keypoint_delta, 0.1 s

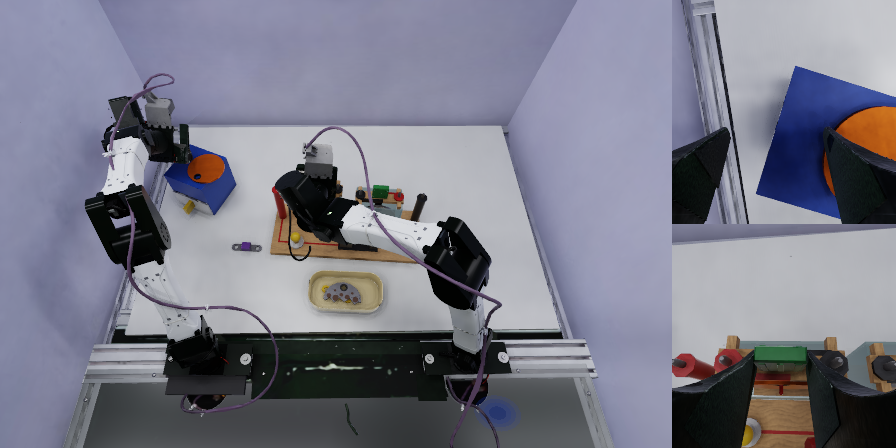R -41 743 556, 5 31 95, 100 4 -7, 40. L -444 793 688, 7 71 70, 99 0 -11, 81. Camera 942, 0 86 50, 100 0 0

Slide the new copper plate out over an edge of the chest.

R496516503518508496489503498 L500500500505500499495500501
